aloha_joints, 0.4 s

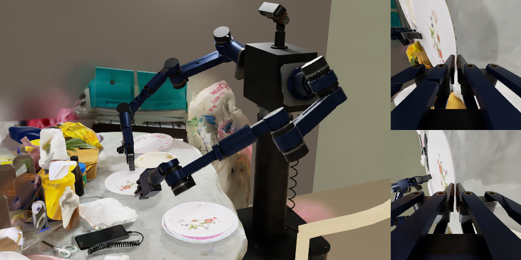R joints 156 -74 34 -8 49 -14, 593 -37 50, 9 84 -54, -7 -53 -84, 3. L joints 25 56 -43 14 -51 19, 622 197 52, 16 -75 -65, 1 66 -75, 4. Camera 935 1678 851, -32 -88 -34, -94 34 0
[0.444, 0.977, -0.743, 0.250, -0.890, 0.334, 0.05, 2.720, -1.294, 0.585, -0.144, 0.847, -0.251, 0.03]

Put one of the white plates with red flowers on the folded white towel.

[0.460, 1.034, -0.673, 0.236, -0.900, 0.358, 0.00, 2.699, -1.339, 0.501, -0.130, 0.884, -0.283, 0.00]
